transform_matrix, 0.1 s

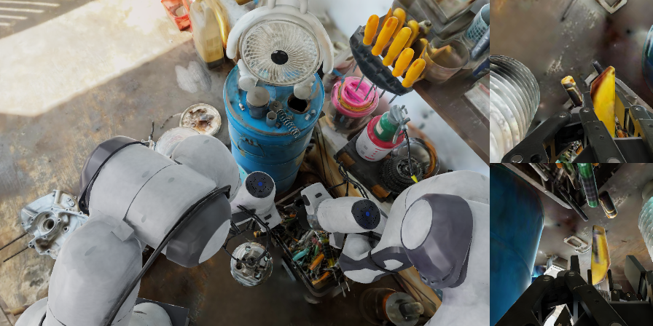R 395 -78 281, 9 44 -89, -99 14 -4, 50. L 394 30 225, -1 3 -100, 100 -7 -1, 27. Camera 162 1 1286, 36 9 -93, 20 -98 -1
right matrix: -0.107 -0.990 0.093 0.395 -0.888 0.137 0.439 -0.078 -0.447 -0.035 -0.894 0.281; gripper: 0.050
left matrix: 0.067 0.998 -0.007 0.394 0.997 -0.067 0.028 0.030 0.027 -0.009 -1.000 0.225; gripper: 0.027

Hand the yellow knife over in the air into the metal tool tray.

right matrix: -0.129 -0.989 0.070 0.395 -0.870 0.147 0.471 -0.055 -0.477 0.000 -0.879 0.247
left matrix: 0.111 0.994 0.004 0.400 0.993 -0.111 0.038 0.033 0.038 -0.001 -0.999 0.235; gripper: 0.000
